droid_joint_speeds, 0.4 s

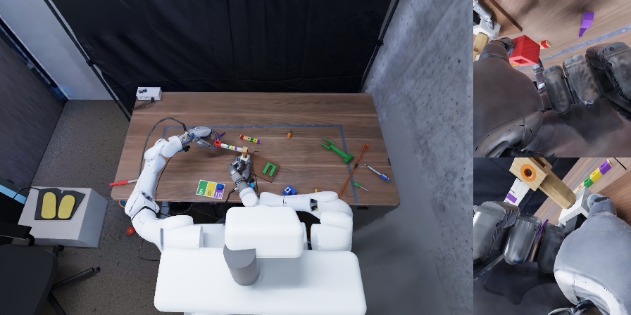R joints -19 -25 -97 -91 -140 -2 54, 533 26 38, 89 -45 0, -45 -89 -2, 38, tips -54 -141 240, -51 -190 240, -25 -147 137, -3 -149 133, 15 -155 126. L joints 28 48 35 -68 12 -37 -22, 584 168 114, -11 -49 -87, 98 -22 0, 25, tips -71 150 226, -72 185 227, -35 153 129, -16 156 127, 5 164 120. Camera -160 41 1321, 48 2 -88, -1 -100 -2

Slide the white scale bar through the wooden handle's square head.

[0.00, 0.00, 0.00, 0.00, 0.00, 0.00, 0.00, 1.00, 0.000, 0.000, 0.000, 0.000, 0.000, 0.000, 0.000, 0.000, 0.000, 0.000, 0.000, 0.000, 0.000, 0.000, 0.000, -0.05, -0.05, 0.03, 0.04, 0.02, -0.04, -0.02, 1.00, 0.000, 0.000, 0.000, 0.000, 0.000, 0.000, 0.000, 0.000, 0.000, 0.000, 0.000, 0.000, 0.000, 0.000, 0.000]
